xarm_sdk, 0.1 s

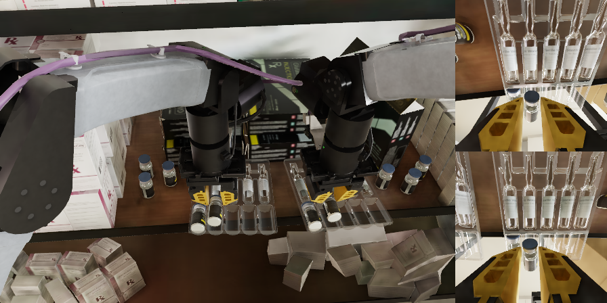R 300 -194 67, 3 -3 -100, 4 -100 3, 20. L 314 -6 61, -6 -4 -100, -10 -99 5, 20. Camera -86 6 569, 70 -6 -71, -8 -100 0
right.set_servo_cartesian([300.0, -193.8, 66.6, 178.5, -1.6, 2.5])
right.set_gripper_position(185)
left.set_servo_cartesian([313.7, -6.2, 61.0, 177.2, 2.9, -5.6])
left.set_gripper_position(185)

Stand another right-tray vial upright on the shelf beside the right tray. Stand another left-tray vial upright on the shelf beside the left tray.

right.set_servo_cartesian([308.0, -193.1, 84.2, 178.5, -7.7, 1.9])
right.set_gripper_position(79)
left.set_servo_cartesian([323.6, -15.9, 81.6, 174.5, -5.0, -4.7])
left.set_gripper_position(82)
